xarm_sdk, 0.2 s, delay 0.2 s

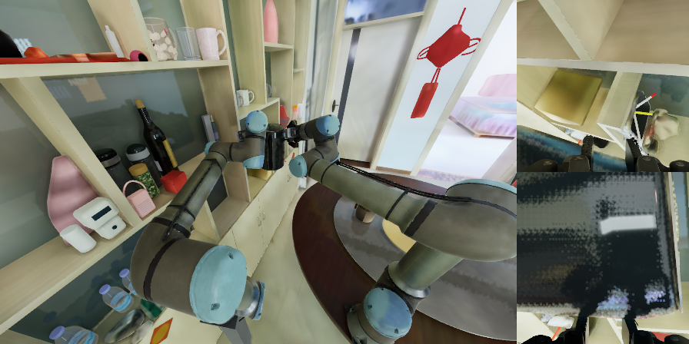R 595 34 593, 76 51 -40, 41 11 91, 31. L 536 196 596, 82 22 -53, 50 20 84, 30. Camera -247 21 915, 82 18 -54, 16 -98 -8
right.set_servo_cartesian([595.5, 33.7, 592.7, 114.1, -7.3, 120.7])
right.set_gripper_position(298)
left.set_servo_cartesian([535.7, 196.5, 596.4, 122.3, 3.2, 107.4])
left.set_gripper_position(290)

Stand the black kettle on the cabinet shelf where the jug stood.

right.set_servo_cartesian([584.9, 50.5, 605.4, 113.5, -7.7, 122.6])
right.set_gripper_position(291)
left.set_servo_cartesian([526.2, 200.1, 608.6, 122.1, 3.6, 108.0])
left.set_gripper_position(291)
